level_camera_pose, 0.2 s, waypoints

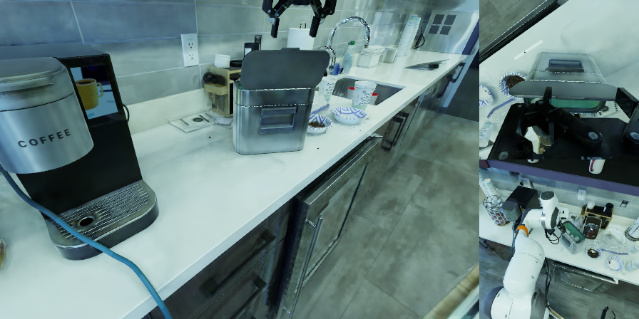R 121 47 584, -4 98 21, -98 1 -21, 88. Camera 399, 1 54 84, 100 -2 0
R530512396496598521402501479088

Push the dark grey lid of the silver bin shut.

R532523395497597522402501482088
